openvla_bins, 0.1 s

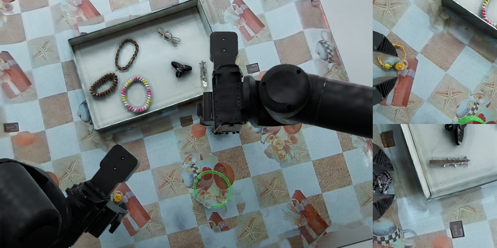R 70 -11 1029, 0 15 99, 100 -3 1, 35. L -144 150 969, 13 5 99, 77 63 -13, 30. Camera 1018, 0 -21 -98

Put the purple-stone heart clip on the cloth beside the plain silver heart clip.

128 128 128 129 129 128 129 128 128 128 128 128 128 86
